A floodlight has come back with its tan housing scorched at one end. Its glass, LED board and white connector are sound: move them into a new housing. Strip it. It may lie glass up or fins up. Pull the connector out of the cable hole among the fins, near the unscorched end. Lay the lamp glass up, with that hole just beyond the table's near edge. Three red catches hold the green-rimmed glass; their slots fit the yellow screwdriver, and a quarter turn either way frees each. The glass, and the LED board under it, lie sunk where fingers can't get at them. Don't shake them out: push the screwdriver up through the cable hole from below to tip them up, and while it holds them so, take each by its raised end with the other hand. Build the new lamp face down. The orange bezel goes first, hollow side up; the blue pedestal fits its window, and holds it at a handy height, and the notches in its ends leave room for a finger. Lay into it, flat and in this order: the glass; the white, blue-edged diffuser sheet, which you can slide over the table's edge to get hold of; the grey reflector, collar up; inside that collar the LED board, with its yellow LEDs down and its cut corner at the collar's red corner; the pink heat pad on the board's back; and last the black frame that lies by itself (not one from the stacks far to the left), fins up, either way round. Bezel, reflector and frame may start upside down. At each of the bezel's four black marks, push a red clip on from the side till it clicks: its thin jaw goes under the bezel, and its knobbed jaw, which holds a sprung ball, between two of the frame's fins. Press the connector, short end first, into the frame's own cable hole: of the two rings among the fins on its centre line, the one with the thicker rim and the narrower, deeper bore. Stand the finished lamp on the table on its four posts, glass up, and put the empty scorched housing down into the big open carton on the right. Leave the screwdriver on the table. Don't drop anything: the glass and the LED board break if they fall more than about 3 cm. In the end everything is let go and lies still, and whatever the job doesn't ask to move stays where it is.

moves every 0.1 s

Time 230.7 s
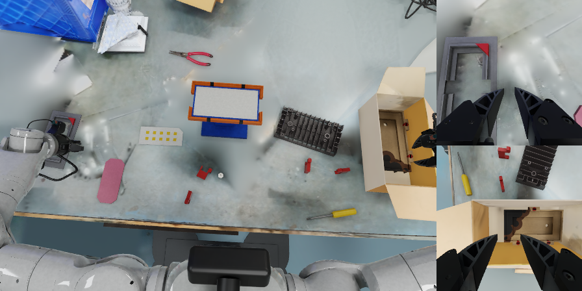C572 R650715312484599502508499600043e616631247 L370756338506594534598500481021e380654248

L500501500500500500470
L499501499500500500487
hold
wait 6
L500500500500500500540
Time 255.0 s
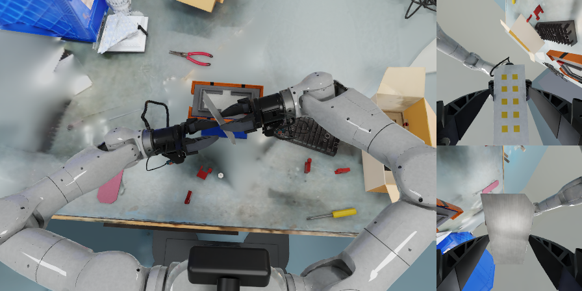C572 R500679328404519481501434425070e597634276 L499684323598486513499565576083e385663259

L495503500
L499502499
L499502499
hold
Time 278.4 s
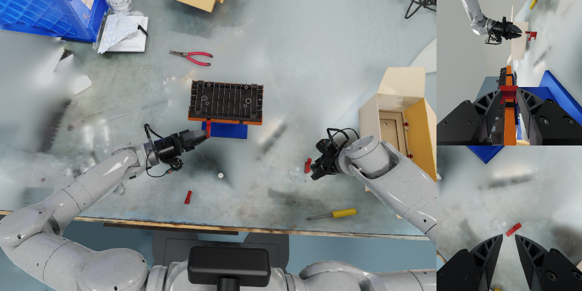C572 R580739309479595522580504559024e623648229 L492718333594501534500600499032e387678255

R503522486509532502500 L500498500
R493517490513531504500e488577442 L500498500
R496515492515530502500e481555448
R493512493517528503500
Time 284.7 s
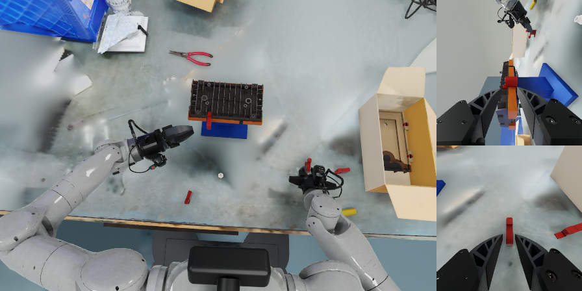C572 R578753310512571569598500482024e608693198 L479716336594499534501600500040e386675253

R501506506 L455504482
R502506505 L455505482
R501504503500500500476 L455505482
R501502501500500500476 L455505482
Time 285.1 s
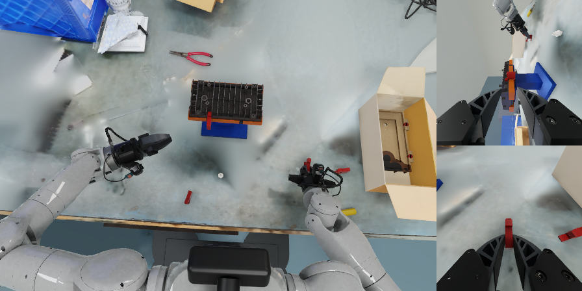C572 R578755312512571569598500482012e608694200 L460716329594499533501600500040e382668246

R501500501500500500488 L456505483
R501501500500500500489 L458505483
R501501500500500500489 L467504487
L476504490
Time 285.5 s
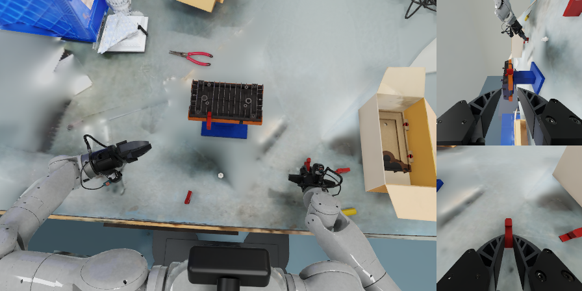C572 R578755312512571569598501482011e608694200 L445717324594499534501600500040e380664243

L488503494
L495503497
L499502498
L500502498
L500502499
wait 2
R501494500
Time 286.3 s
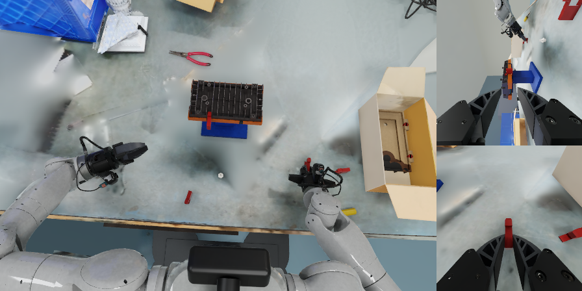C572 R578755312512571569598501482011e608694200 L443717323594500534500600500040e380663242

R501487500
R500473502
R500463503502500501490
R508450510504500506490
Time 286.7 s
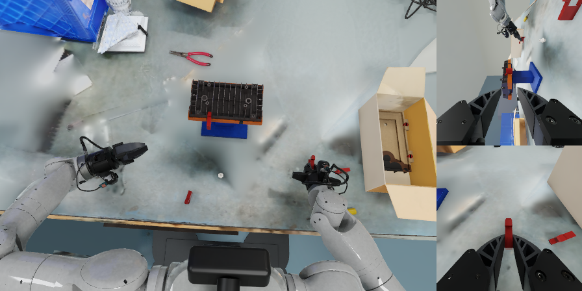C572 R579747312512572569598501482011e609693199 L443717323594500534500600500040e380663242

R516444515505501510490
R523435520506502510490
R521432520505501511490
R517427521504501511490
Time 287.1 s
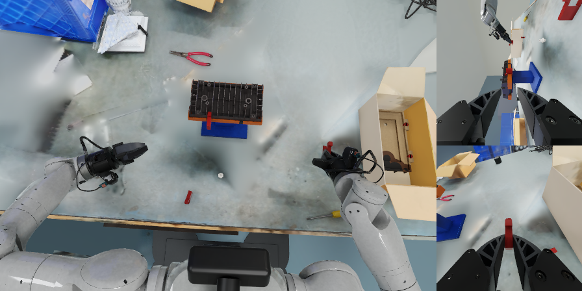C572 R586721318500570572596520481011e611689199 L443717323594500534500600500040e380663242

R514426520503501510490
R507425519502500507490e528461531
R501426518500500506490e530446533
R491429517498499502490
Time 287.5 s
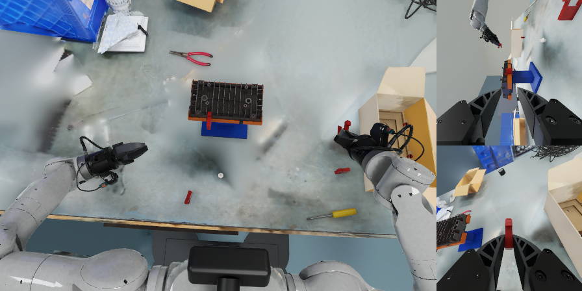C572 R587693325491570571593532480011e619675211 L443717323594500534500600500040e380663242

R483430516498499501490
R469439514498498498490
R461447513499498495490
R452469509500497493490
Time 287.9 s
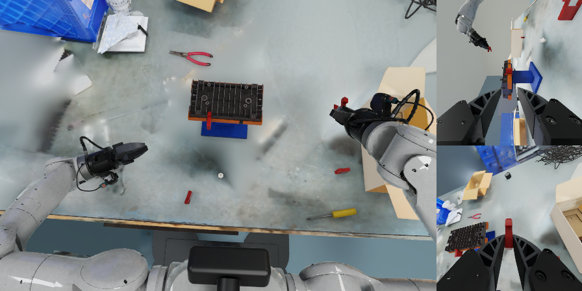C572 R575671331491572569593530480012e624649226 L443717323594500534500600500040e380663242

R448485507502497493490
R441511501501495492490
R438527498502495491490
R441542496501495491490
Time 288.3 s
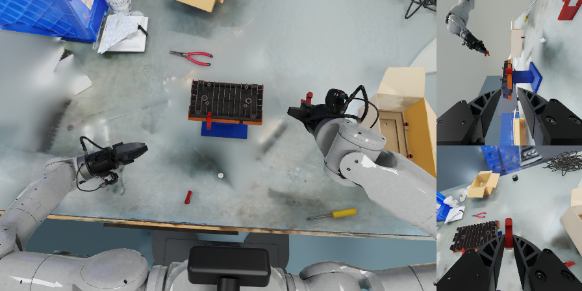C572 R553675334496570571596522484012e617630240 L443717323594500534500600500040e380663242

R446550494500495491490e469473552
R451555493499496491490e463482558
R451557493498496492490
R454557493498496492490
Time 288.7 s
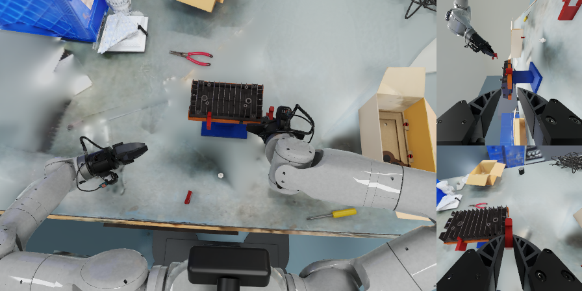C572 R533696333501570571599512488012e603623262 L443717323594500534500600500040e380663242

R458557494499496491490
R464551494499497492490
R469544494499498494490
R478531497499498496490
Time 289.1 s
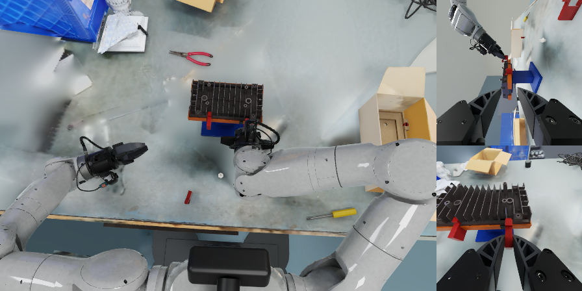C572 R521713332505570571599503490012e584624280 L443717323594500534500600500040e380663242

R485522497499498497490
R494510499
R498504499
hold
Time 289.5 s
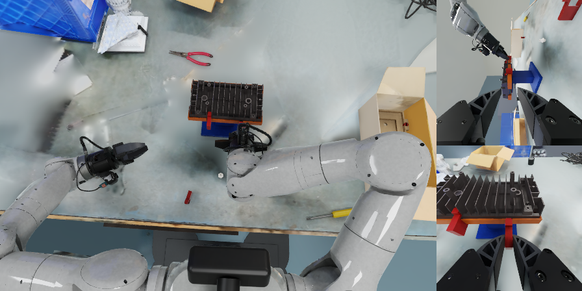C572 R517718332505571570600501492011e579627284 L443717323594500534500600500040e380663242

hold
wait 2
R501501501500501499490
R502501504
R501501506
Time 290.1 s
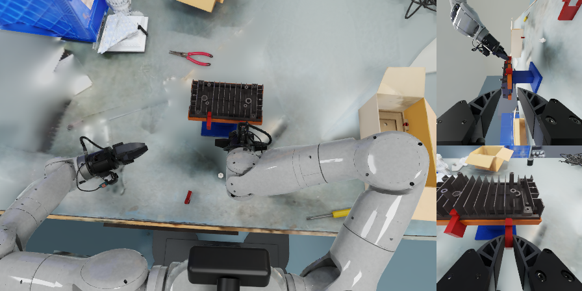C572 R517719333506571570600500491011e578627284 L443717323594500534500600500040e380663242

R501500507
R501500507
R501500508
R501501507
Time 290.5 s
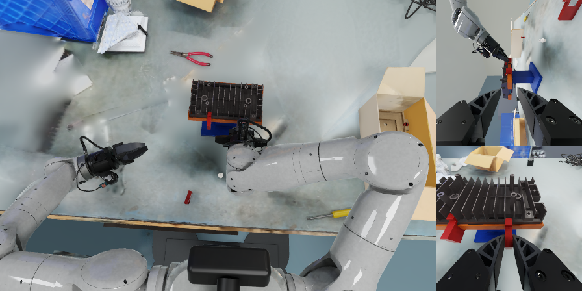C572 R517719336506571570600500491011e578627284 L443717323594500534500600500040e380663242

R501500507
R501500507
R501500506
R501500505
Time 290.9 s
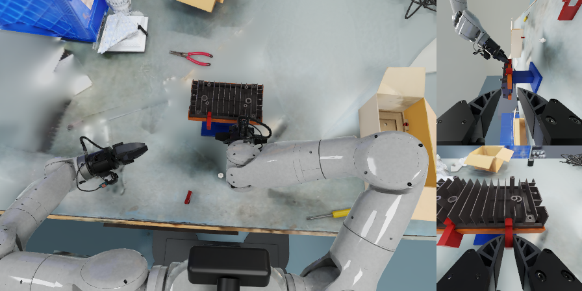C572 R517719338506571570600500491011e578628284 L443717323594500534500600500040e380663242

R501500505
R501500504
R501500503
R501500503
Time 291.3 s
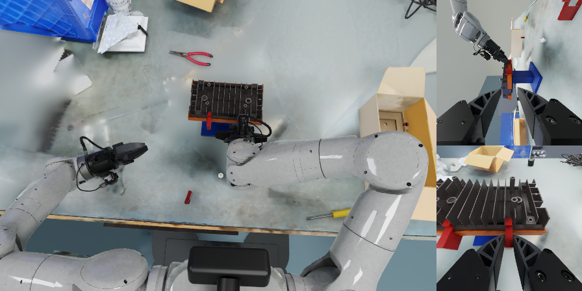C572 R517719339506571570600500491012e578628284 L443717323594500534500600500040e380663242

R501500502
R501500502
R501500502
R501500502
R501500502
R501500502
R501500502
R501500502
R501499502
R501500502
R501500502
R501500502
R501500501
R500500500
R500500500500500500514
R501500500500500500509
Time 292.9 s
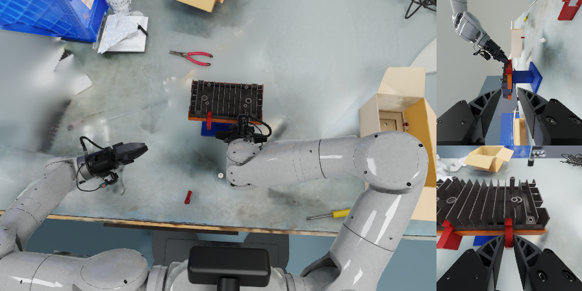C572 R517719339506571570600500491017e578628284 L443717323594500534500600500040e380663242

R501500500500500500506
hold
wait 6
R499493494
R499487488
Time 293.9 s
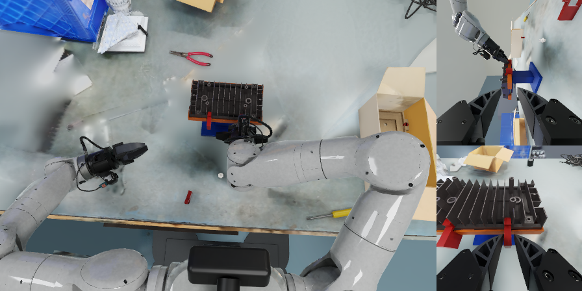C572 R518717337507571570600500491020e579627284 L443717323594500534500600500040e380663242

R495485482
R493487478499500501500
R483502474495501503500
R475516473493501504500
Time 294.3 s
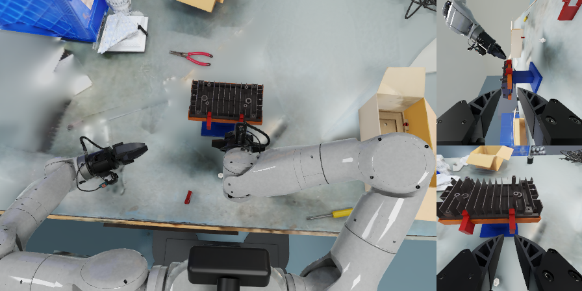C572 R513716329505574567599502490020e577626284 L443717323594500534500600500040e380663242

R464531466490502505500
R458537461488503506500
R453539456487504507500
R453539455486506508500
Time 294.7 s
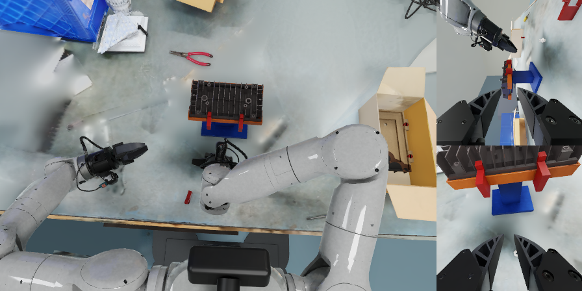C572 R496730314501584555598510483020e564637291 L443717323594500534500600500040e380663242

R454538452485507506500
R455535451485507503500
R460527454486506499500e458541503
R466520457487505495500e459536498
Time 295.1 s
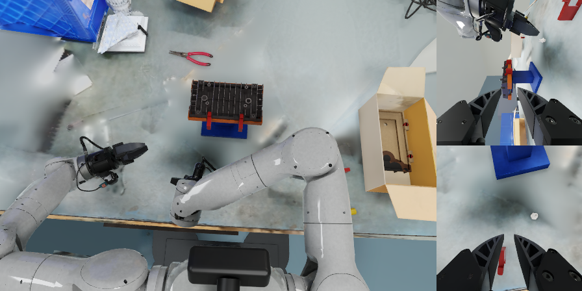C572 R480743296504593537596507472020e549652295 L443717323594500534500600500040e380663242

R475513468490503495500
R482508476493501495500
R491503488497501497500
R495501495
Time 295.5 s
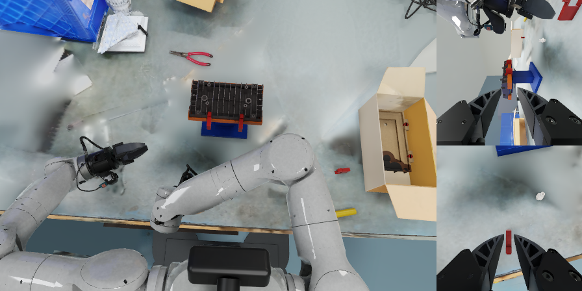C572 R474745289510595530595500470020e539657294 L443717323594500534500600500040e380663242

hold
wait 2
R500507501
R501513503
R502516504
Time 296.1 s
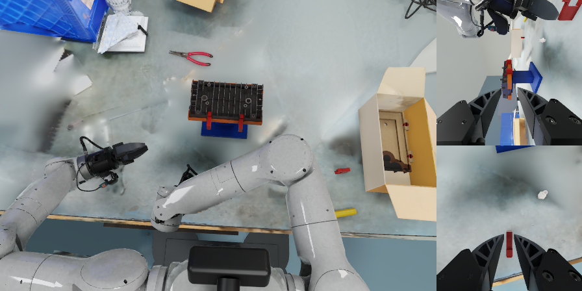C572 R474748289510595529595500469020e539659293 L443717323594500534500600500040e380663242

R502515504
R502512503
R501509503e503511500
R501508503e503511500
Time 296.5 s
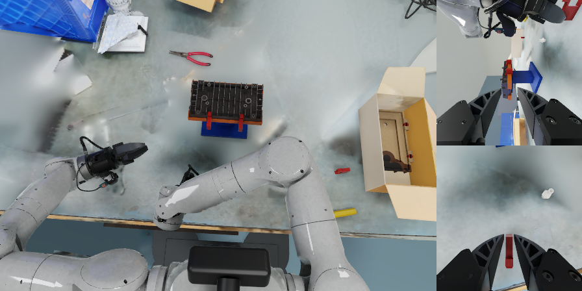C572 R475753290510595529595500470020e539662293 L443717323594500534500600500040e380663242

R501507502
R500504501500500500480
R500502501500500500480
R500501501500500500489
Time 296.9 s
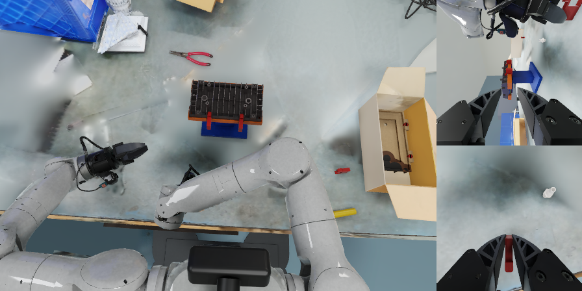C572 R475754291510595529595500469011e540663293 L443717323594500534500600500040e380663242

R500501500500500500489
R500501500500500500489
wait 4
R500494500
R500488500
R499474503501500501490
R499465506
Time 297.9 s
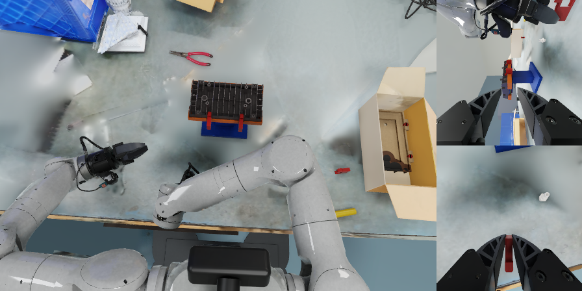C572 R475750291510595529595500469011e540661294 L443717323594500534500600500040e380663242

R495457522503500506490
R493454535505500509490
R492451546506500511490
R491449549507500512490
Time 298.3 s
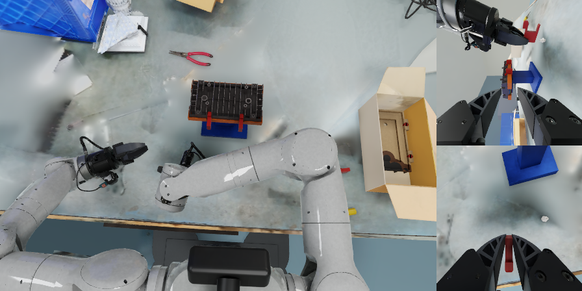C572 R472730306498593536595513471011e550652295 L443717323594500534500600500040e380663242

R494449552508501512490
R495450554508500511490
R497453557508500510490
R500455560508501509490
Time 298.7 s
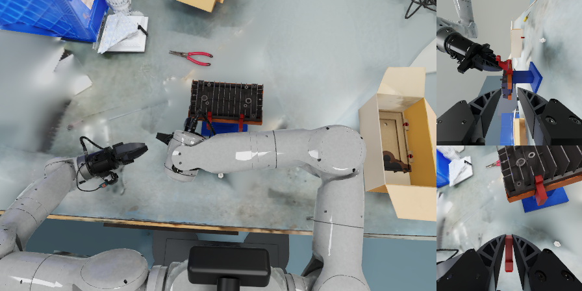C572 R471711327485588546592530474011e560646294 L443717323594500534500600500040e380663242

R504460562508502508490
R507463564508502508490
R512470566508501506490e513505499
R517474567508501504490e510508500
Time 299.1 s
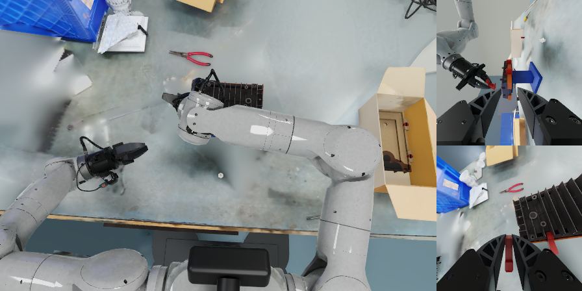C572 R475698353478580556589540478011e565645293 L443717323594500534500600500040e380663242

R523483565506500502490
R527487565505500501490
R536495563503500498490
R543500559502499495490
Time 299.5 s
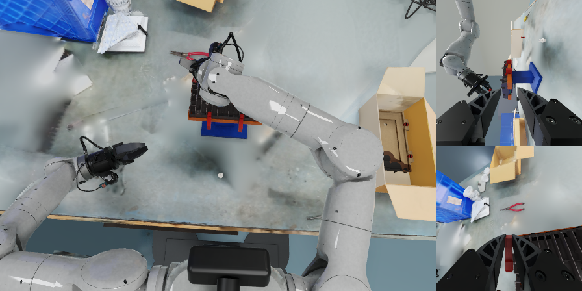C572 R487694377477577560590540483011e566646293 L443717323594500534500600500040e380663242

R550509550498498491490
R554516543495497488490
R554527527491496485490
R554537514487495483490
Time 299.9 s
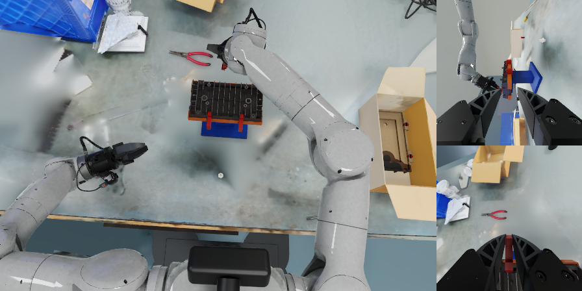C572 R509703390488586550597521487011e561647294 L443717323594500534500600500040e380663242

R542540501485495484490
R532538494486496486490
R519528492490497490490
R514521494493499493490
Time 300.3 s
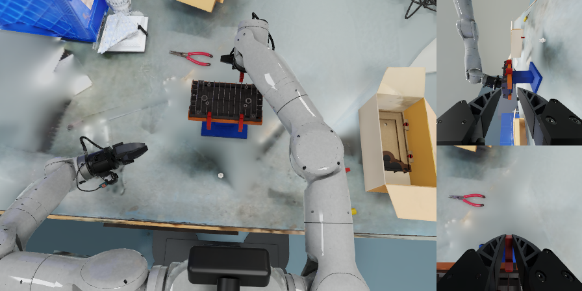C572 R520716388500594534599504491011e551651295 L443717323594500534500600500040e380663242

R507509498496499496490
R502503500
hold
hold
